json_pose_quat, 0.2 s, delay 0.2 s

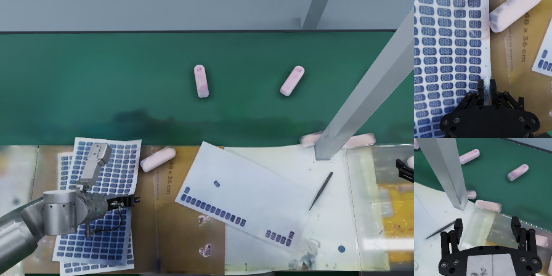R 363 -429 236, 74 31 -60, 40 -92 2, 70. L 324 197 46, 31 -32 -90, -7 -95 31, 9. Camera 111 6 1052, 34 0 -94, 0 -100 0
{"right": {"position": [0.363, -0.429, 0.236], "rotation": [0.082, -0.874, -0.187, -0.442], "gripper": 0.070}, "left": {"position": [0.324, 0.197, 0.046], "rotation": [0.162, 0.974, -0.009, 0.160], "gripper": 0.009}}

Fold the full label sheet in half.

{"left": {"position": [0.328, 0.225, 0.075], "rotation": [0.326, 0.933, 0.026, 0.151], "gripper": 0.000}}
